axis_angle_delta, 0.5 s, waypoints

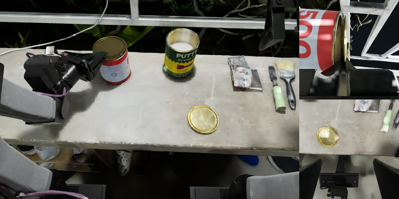R 284 -274 312, 47 0 -88, 2 -100 1, 87. L 399 153 147, 91 -41 -9, 9 -2 100, 6. Camera -9 -7 586, 50 2 -87, 2 -100 -1

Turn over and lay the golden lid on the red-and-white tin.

right position: 0.0 0.0 0.0
left position: 0.1 0.0 0.3; rotation: -0.11 0.28 0.95 0.1; gripper: 2.1
